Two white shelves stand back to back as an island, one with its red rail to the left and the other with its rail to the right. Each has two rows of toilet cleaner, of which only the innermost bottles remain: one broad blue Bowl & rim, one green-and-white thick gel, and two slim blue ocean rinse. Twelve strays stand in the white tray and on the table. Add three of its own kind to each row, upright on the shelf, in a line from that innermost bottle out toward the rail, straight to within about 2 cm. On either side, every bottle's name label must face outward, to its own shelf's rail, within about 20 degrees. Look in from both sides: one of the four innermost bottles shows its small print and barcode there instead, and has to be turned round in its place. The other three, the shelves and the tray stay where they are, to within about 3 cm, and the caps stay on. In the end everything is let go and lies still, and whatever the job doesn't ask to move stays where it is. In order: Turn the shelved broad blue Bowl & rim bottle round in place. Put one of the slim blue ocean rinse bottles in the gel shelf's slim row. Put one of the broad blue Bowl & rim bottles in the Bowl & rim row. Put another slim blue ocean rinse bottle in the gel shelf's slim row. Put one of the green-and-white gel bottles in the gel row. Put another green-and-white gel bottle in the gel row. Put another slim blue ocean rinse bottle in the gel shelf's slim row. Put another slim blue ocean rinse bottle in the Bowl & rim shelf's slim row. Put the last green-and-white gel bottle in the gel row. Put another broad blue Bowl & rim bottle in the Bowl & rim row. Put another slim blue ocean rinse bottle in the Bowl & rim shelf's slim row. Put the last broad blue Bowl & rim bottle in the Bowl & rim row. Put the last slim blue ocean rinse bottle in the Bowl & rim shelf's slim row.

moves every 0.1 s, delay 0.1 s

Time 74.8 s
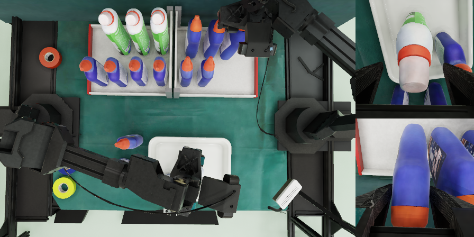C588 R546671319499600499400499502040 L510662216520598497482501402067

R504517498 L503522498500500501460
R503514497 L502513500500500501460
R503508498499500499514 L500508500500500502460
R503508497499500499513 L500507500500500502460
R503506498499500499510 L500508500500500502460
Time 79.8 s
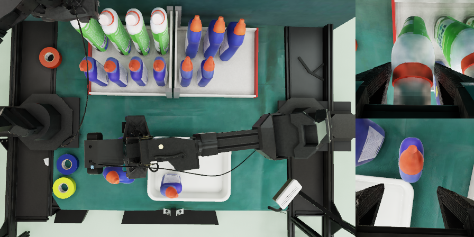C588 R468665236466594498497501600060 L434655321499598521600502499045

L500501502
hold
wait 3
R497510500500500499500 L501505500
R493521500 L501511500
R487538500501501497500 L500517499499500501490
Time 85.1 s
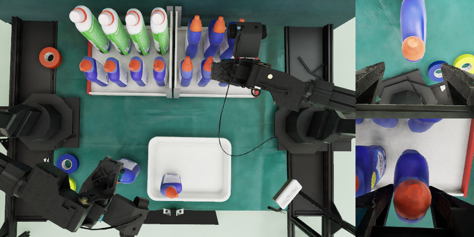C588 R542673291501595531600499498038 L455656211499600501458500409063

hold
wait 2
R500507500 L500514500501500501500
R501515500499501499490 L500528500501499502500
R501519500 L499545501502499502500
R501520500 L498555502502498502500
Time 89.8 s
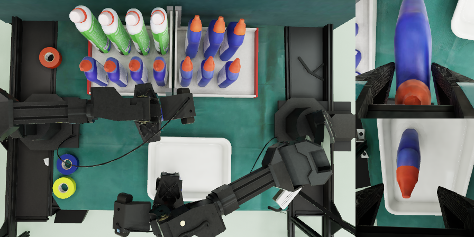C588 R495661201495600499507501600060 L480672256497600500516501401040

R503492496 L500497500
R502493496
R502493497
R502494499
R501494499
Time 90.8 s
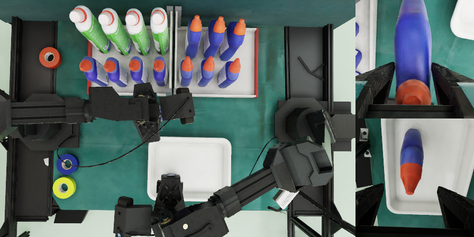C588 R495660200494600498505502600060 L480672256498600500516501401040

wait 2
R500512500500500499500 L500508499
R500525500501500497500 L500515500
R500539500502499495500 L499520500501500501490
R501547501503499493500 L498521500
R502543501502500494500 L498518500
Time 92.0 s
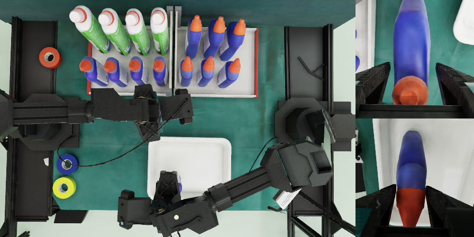C588 R495675200499600500504500600032 L479677256499600501516501401051

R502515502502500496469 L501500500
R502515501502500496469 L502496499500500501500
R502513501501500496490 L502488499
R501510501501500497490 L502481499
R501508502 L501468499
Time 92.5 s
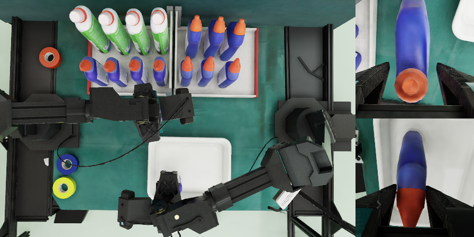C588 R495675200499600500504500600031 L480671256498600501516501401052

R501507501 L501460500
R497488500499500502490 L495450499500500500516
R494469499497500507490 L490443497500500499516
R498459501498500505490 L475449496500501498509
R505454504500500502490 L464458494501502497500
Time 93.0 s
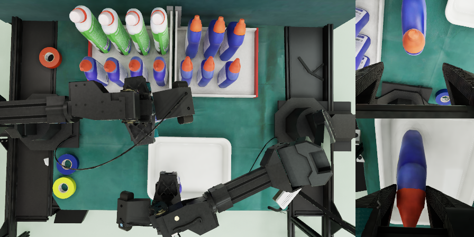C588 R494670199497600499504501600031 L476648256501600501517501401067

R522457515501497500490 L449473491501502496500
R534464523501495499490 L438486488501503496500
R551473535500492500490 L435498488500504497500
R562480543500490501490 L437504488500504497500
R566488552500489502490 L449509490500504498500
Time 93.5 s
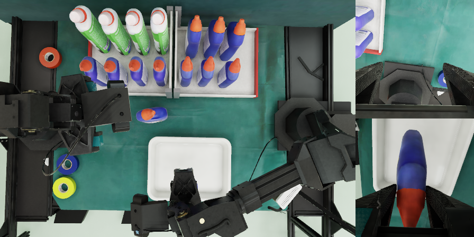C588 R511657208499600500491500600031 L449635253514599502513500401067

R566492556501488501490 L459511491500504499500
R563496560501484500490 L475513493500503502500
R559499563501480500490 L486514495500502503500
R550502569501475499490 L496515497500501505500
R544504572501470498490 L502514498500501506500
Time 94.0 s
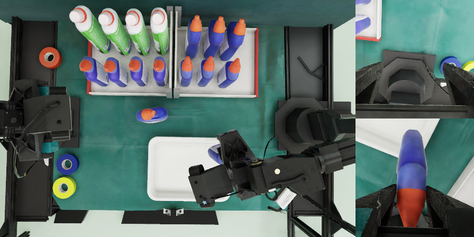C588 R539654233497600500458499591031 L434634251521598501510499400067

R537505573501468498490 L506514498500500506500
R532506572500467498490 L506514498500500506500
R528509570500467496490 L506514498500501506500
R526512568499467495490 L507514498500501506500
R521518565498467495490 L506511499500501505500
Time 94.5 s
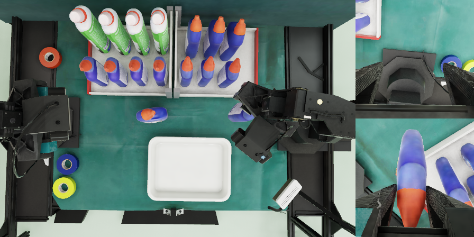C588 R553655265498600500414498552031 L435636251518598501510499400067

R518524564498467496490 L504508499500500503500
R512527556498471497490 L502503499
R508529548498475498490
R506521531498483498490
R507515519499489499490
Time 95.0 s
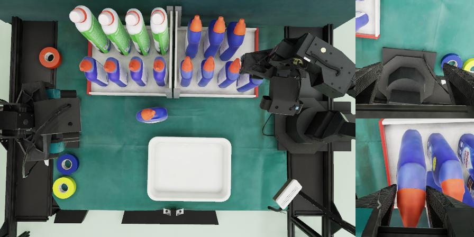C588 R558661286498600500400498509031 L436638250516599501509499400067

R506511508498495498490
R503508504498499498490
R502506502498501498490
R502506502498502498490
R502506501498502498490
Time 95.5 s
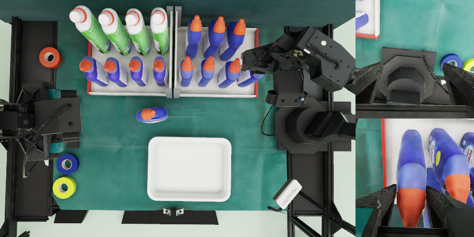C588 R559663290498600500400498501031 L436638250516599501510499400067

R502506501498502498490
R502506501498501498490
R501505501
R501503501
R500502500
hold
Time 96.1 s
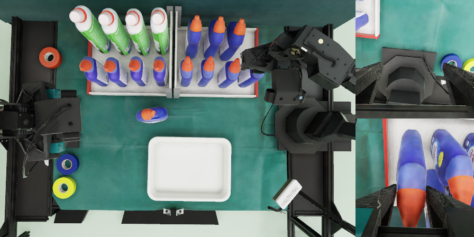C588 R559664290499600499400499502031 L436638250516599501510499400067

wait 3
R501506500
R502511501
R504517502
R505519503499500500490
R504518502
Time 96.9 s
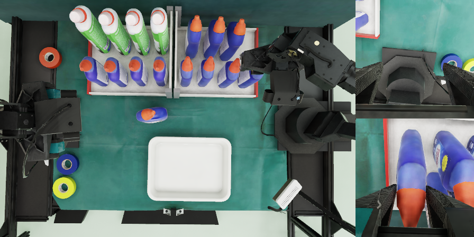C588 R561669290500600498400500502031 L436638250516599501510499400067

R502515501
R501510500
R500509499
R500508500500500499516
R499507499499500499516
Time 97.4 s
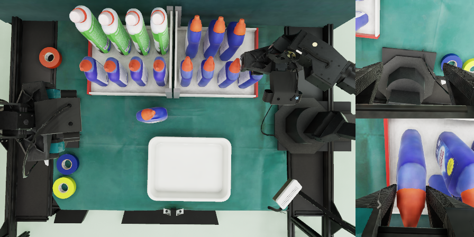C588 R561672291499600499400499503032 L436638250516599501510499400067

R499506500499500498513
R501504499
R501498500499499498500
R499492501500499499500
R499479501
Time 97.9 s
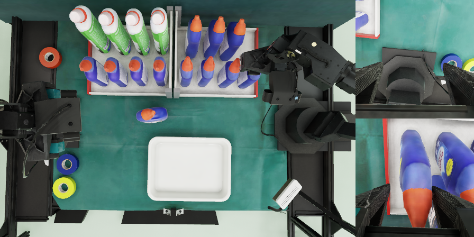C588 R561671290500600498400500503046 L436638250516599501510499400067

R498467502
R495455499500501501500
R492447497500503501500
R474455489498511500517
R457466481496517499517
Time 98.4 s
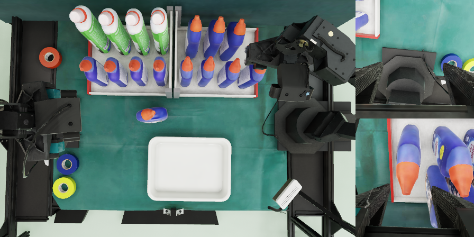C588 R560656290500600497400500508050 L436638250516599501510499400067

R438483472495523499509
R428493466496528499500
R423501464497531500500
R422503462498533501500
R421504463499535504500
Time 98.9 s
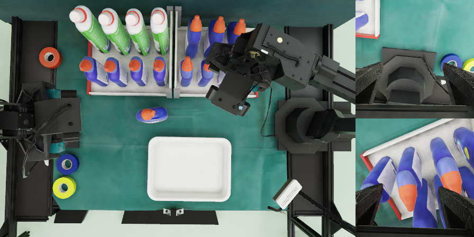C588 R532652279501600491414506551062 L436638250516599501510499400067

R421505462500536506500
R422504462499536508500
R423501463499536510500
R433497467499531511500
R443494472499526512500
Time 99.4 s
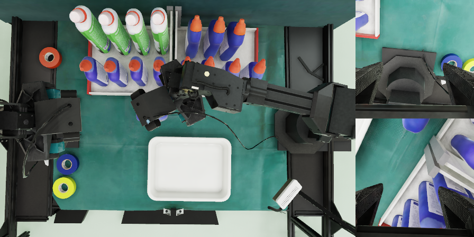C588 R496658264490599493464503593062 L436638250516599501510499400067

R460490480499517511500
R472489486500510509500
R485487492500505507500
R492487494501502505500
R496488495501500504500
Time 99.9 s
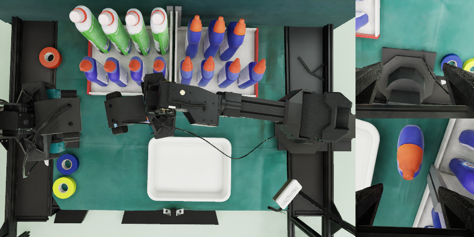C588 R486659259482598495481502598062 L436638250516599501510499400067

R497488496501499504500
R497488495500499504500
R497488495500499504500
R498489495500499503500
R499492497
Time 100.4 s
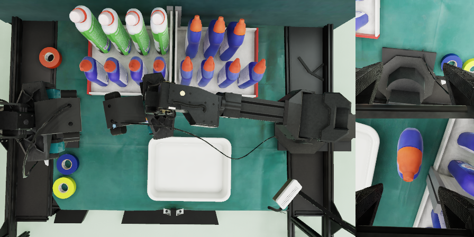C588 R485657259480598495481501598062 L436638250516599501510499400067

R500494498
R501496500
R501496500
R501496501
R501497501
R501498500
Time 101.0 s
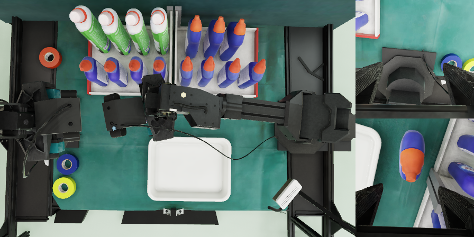C588 R485656258479598495481501598062 L436638250516599501510499400067

hold
hold
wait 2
R497515500
R496528499500501499500
R493545499
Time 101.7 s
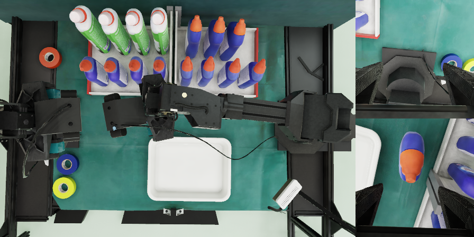C588 R484657258478597495481501598062 L436638250516599501510499400067

R492555498500501497500
R492551497
R493547497500500497500
R496535498501500497460
R499526499501500497460
